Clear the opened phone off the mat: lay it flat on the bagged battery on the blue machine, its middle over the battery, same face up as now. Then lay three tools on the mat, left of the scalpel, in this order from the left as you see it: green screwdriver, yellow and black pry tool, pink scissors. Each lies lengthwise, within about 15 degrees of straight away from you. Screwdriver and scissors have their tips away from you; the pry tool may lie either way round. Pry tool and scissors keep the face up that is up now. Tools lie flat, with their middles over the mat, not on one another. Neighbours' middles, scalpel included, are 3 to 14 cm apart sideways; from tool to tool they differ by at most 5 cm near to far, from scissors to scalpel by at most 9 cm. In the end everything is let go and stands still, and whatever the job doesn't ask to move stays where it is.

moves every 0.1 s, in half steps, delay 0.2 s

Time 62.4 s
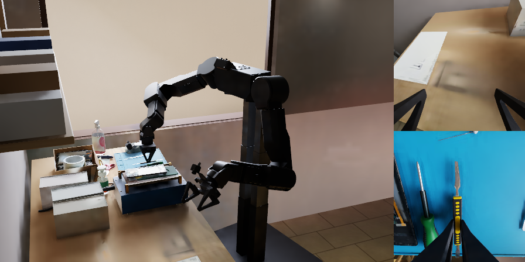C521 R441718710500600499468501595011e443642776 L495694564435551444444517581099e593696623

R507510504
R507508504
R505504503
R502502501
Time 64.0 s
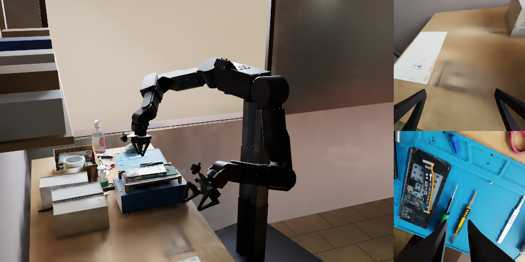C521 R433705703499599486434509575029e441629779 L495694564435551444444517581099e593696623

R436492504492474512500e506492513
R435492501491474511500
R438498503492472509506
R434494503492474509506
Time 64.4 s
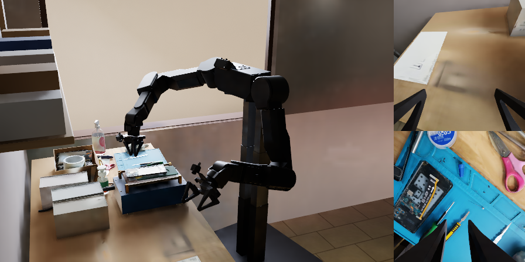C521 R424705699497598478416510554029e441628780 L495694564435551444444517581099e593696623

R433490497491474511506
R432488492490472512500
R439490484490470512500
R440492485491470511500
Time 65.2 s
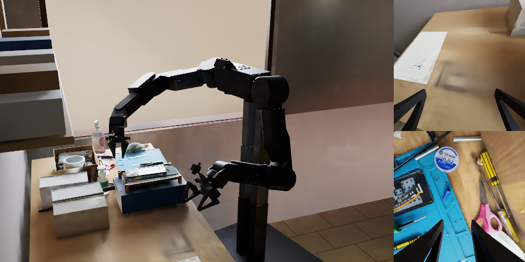C521 R407706695503592461400505506039e438627773 L495694564435551444444517581099e593696623

R458512495496488507500e492512464
R463516498501500503500e495514471
R474516495
R486516500500500500500
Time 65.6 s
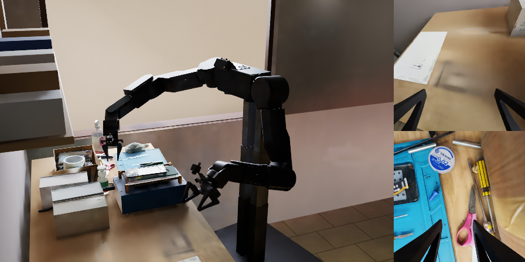C521 R400709693505591458401501489043e436629766 L495694564435551444444517581099e593696623

R492512502
R492512505
R495516504
R499516502
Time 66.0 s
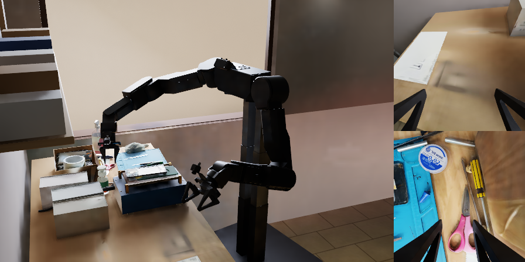C521 R398712692505590457401500489043e436631763 L495694564435551444444517581099e593696623

R499514502
R497514501
R499510502
R501504503
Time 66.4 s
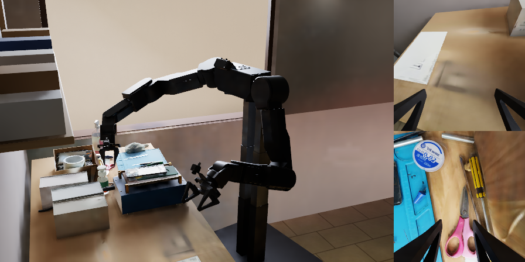C521 R397715692505590457401500489043e436632761 L495694564435551444444517581099e593696623

hold
R500498504
hold
R500498504
R500498504
hold
R500498504
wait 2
R501506498
R500512500
R499512502
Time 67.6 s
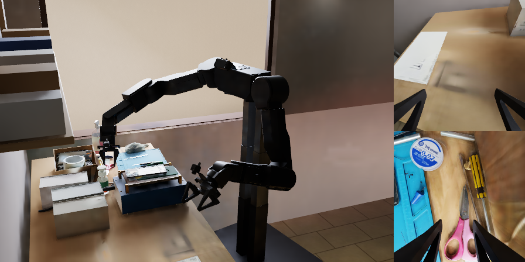C521 R397716692505590457401500489043e436633761 L495694564435551444444517581099e593696623

R498510499
R500510493
R502514494
R503516495
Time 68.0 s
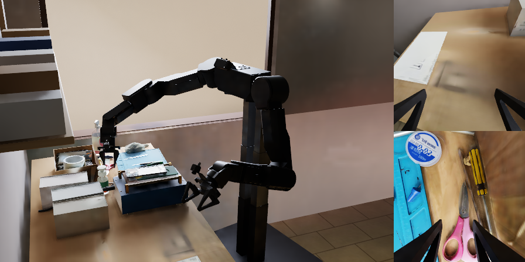C521 R397718693504590457401500490043e436633760 L495694564435551444444517581099e593696623

R501510498
R501504498
hold
R500500496
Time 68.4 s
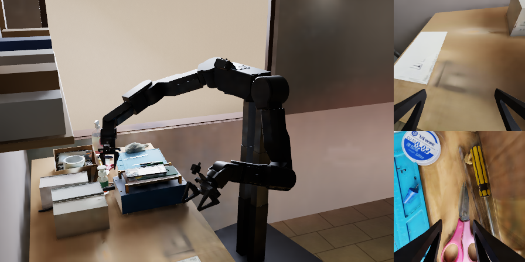C521 R397720693505590457401500490043e436634759 L495694564435551444444517581099e593696623

R500502496
R500502496
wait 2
R501498498500500500460
R501498498500500500460
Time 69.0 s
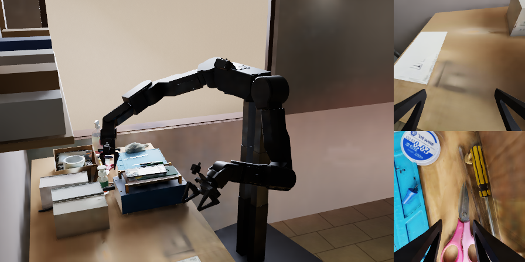C521 R397720692505590457401500490043e436634759 L495694564435551444444517581099e593696623

R503498499500500500471
R501498498500500500474
R503498499500498500474
R503498499500500500474
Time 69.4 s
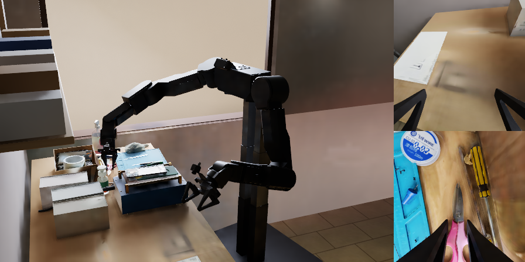C521 R397720692505590457401500490026e436634759 L495694564435551444444517581099e593696623

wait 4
R500476500
R502452501
R510432511499506502490
R514416519495514504490
R521430530495526504490
R530450524493532503490
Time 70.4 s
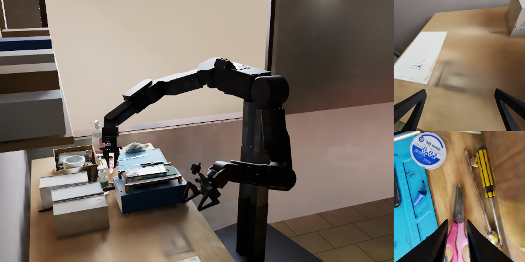C521 R400716693504592460400502494026e436633763 L495694564435551444444517581099e593696623

R550472523493530500490
R563488529497530498490
R558484535497532498490
R553478532496534500490
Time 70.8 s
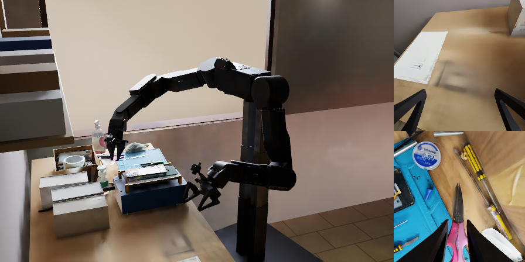C521 R404710698492591460402499519026e441630777 L495694564435551444444517581099e593696623

R553480532496534500490e534502558
R557480530496532500490e531504551
R555480529496532500490
R553478529497532501490
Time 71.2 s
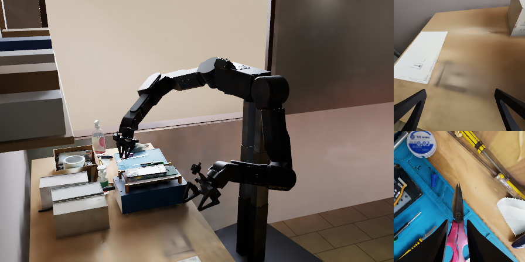C521 R414711706480591465412499548026e446631788 L495694564435551444444517581099e593696623

R550478530497534501490
R553480529496534500490
R550480530496534500490
R550480530497532501490
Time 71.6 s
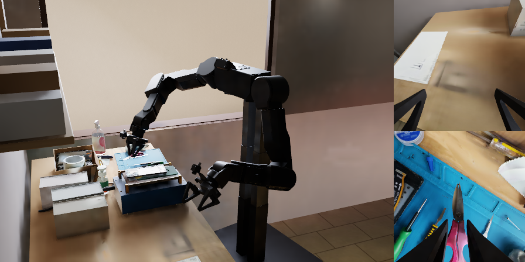C521 R422710711472591471426499568026e449633792 L495694564435551444444517581099e593696623

R546484528497532501490
R543488525496534500490
R534502517496524500490
R527508503496512500490
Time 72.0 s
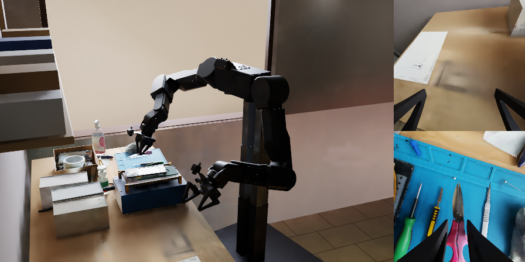C521 R430710719465591480447498585026e452636794 L495694564435551444444517581099e593696623

R520512499496508500490
R509508497e511520502
R504506498
R495504497
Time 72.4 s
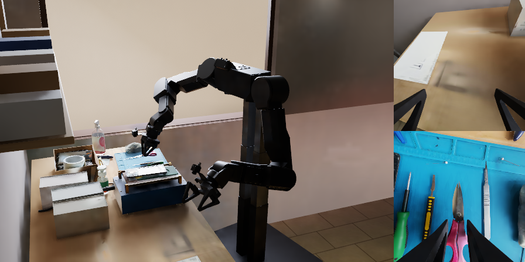C521 R435714721463591483456499590026e454640795 L495694564435551444444517581099e593696623

R493504496
R490506501
R492508502
R492504502
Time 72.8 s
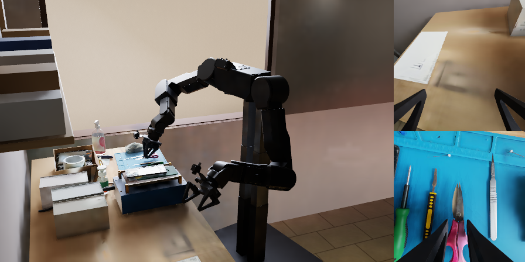C521 R437717721464591482455500589026e455643795 L495694564435551444444517581099e593696623

R491498503
R489494502
R487492501
R487492501
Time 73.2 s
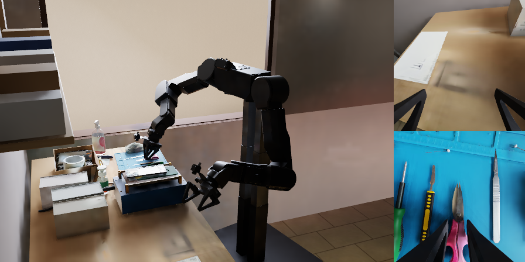C521 R437718721464592482455500589026e455644795 L495694564435551444444517581099e593696623

R489492502
R492494502
R496496502
R496496502
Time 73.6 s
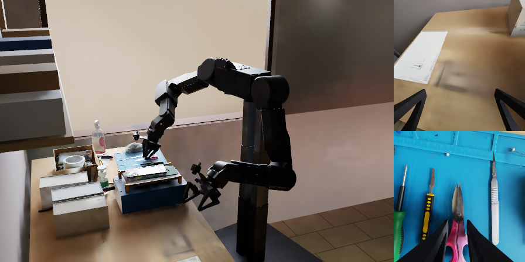C521 R436718720463591481456500590026e455644795 L495694564435551444444517581099e593696623

R498496503
R499496502
R499496502
hold
R500504500
R500510500
R501510503
R500506500
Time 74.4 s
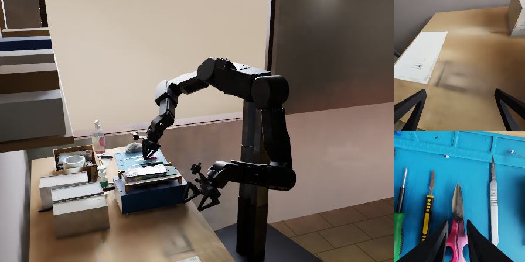C521 R436718721463591481456500590026e455644795 L495694564435551444444517581099e593696623

R500502496500500500514
R502500497500500500511
R503500495500500500510
R504500493
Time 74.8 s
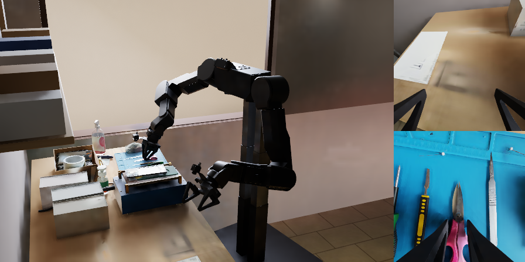C521 R435719721462591482456500590035e455644795 L495694564435551444444517581099e593696623

R504500493
R502498497
R502480497
R502462497
